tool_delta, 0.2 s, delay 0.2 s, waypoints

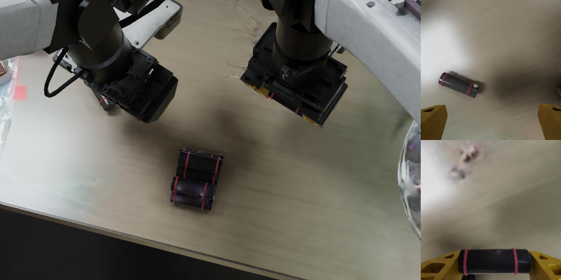R 123 629 331, 7 100 2, 83 -4 -56, 51. L -76 617 344, 11 97 21, 83 3 -56, 75. Camera 703, 4 92 40, 100 -4 0

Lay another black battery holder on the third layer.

R452492473502506500490 L496470500494502516499
